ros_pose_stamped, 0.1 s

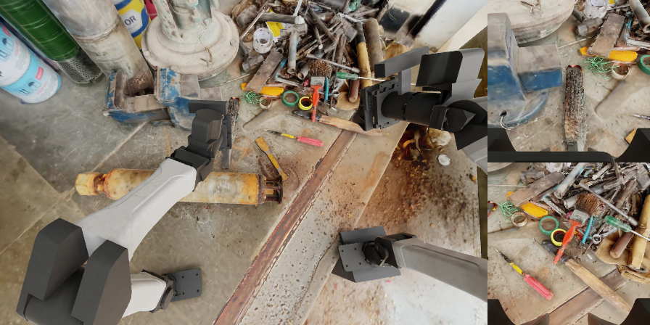R 350 -292 209, 69 9 -72, 22 -97 10, 46. L 414 99 95, 79 -22 -57, -23 -97 5, 44. Camera 98 70 663, 35 -5 -94, -14 -99 0
right_pose: {position: {x: 0.3502, y: -0.2916, z: 0.2088}, orientation: {x: 0.919, y: 0.121, z: 0.375, w: 0.003}}
right_gripper: {position: 0.0455}
left_pose: {position: {x: 0.4144, y: 0.0994, z: 0.0946}, orientation: {x: 0.881, y: -0.093, z: 0.457, w: 0.077}}
left_gripper: {position: 0.0443}

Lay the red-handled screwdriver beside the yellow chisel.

right_pose: {position: {x: 0.3571, y: -0.2784, z: 0.1883}, orientation: {x: 0.916, y: 0.203, z: 0.347, w: -0.005}}
right_gripper: {position: 0.0459}
left_pose: {position: {x: 0.4124, y: 0.1419, z: 0.1090}, orientation: {x: 0.878, y: -0.052, z: 0.471, w: 0.061}}
